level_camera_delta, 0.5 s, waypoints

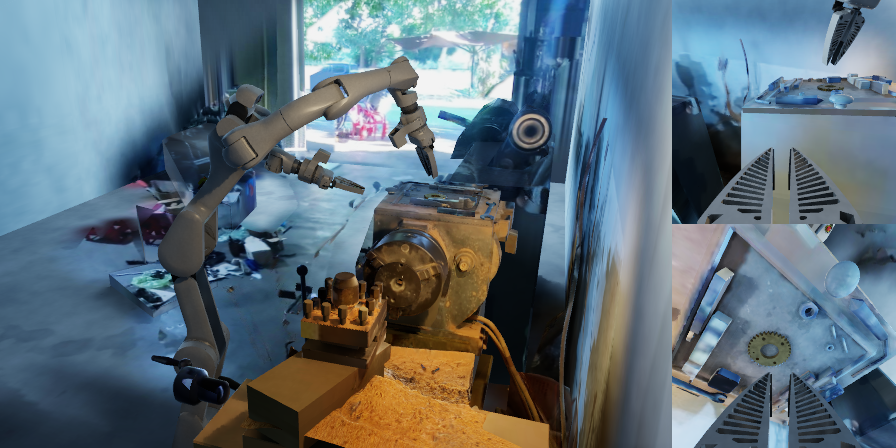R 328 528 1959, 37 91 16, -37 -1 93, 22. L 91 637 2118, 94 33 -10, -11 1 -99, 20. Base. Camera 905, 0 34 94, 100 0 0

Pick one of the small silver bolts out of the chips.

R572491326501516491501 L500500500500500500499 B500500500
